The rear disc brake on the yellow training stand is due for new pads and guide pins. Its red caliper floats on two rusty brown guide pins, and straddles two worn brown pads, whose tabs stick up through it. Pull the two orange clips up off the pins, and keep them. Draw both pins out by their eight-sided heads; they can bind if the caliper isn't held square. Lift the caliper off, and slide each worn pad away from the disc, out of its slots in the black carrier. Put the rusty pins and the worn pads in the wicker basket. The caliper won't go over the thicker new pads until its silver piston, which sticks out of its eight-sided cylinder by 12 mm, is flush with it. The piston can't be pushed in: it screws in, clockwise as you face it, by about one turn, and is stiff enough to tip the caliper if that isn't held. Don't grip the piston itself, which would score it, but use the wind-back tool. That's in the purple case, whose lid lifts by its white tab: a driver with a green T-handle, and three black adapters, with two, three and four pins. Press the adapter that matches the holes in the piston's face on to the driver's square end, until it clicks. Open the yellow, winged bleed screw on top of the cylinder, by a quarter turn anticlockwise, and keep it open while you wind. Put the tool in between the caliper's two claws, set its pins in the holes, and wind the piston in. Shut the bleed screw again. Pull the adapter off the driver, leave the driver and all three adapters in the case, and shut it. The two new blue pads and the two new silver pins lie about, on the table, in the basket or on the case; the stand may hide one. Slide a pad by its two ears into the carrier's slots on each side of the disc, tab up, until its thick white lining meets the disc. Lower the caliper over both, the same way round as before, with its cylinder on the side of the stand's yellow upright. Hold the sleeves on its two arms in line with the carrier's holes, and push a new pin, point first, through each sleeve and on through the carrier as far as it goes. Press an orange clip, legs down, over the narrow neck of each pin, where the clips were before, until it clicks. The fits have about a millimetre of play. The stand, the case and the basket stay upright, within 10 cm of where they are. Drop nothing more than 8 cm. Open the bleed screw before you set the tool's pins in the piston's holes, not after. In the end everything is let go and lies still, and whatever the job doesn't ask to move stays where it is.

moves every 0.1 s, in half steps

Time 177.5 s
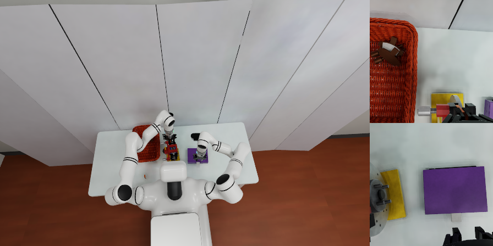C560 R520827359500600504600500502029e570754342 L470815391498600509599500514006e434733348

L500522500
L500514500
L500508500
L500508500
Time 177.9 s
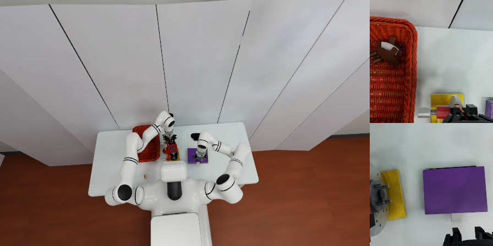C560 R520827359500600504600500502029e570754342 L470816391499600509599500514006e434734348

L500508500
L500508500
L500508500
L500508500
L500508500
L500508500
L500508500
L500508500
L500508500
L500508500
L500508500500500500516
L500508500500498500516
L499506497500500500512
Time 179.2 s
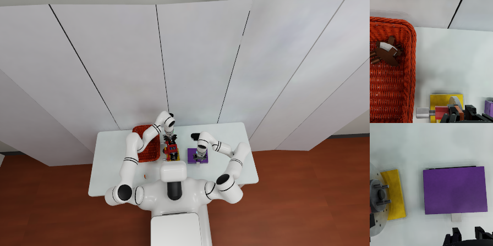C560 R520827359500600504600500502029e570754342 L471817392499600509599500514018e434734348

L500500500
hold
hold
hold
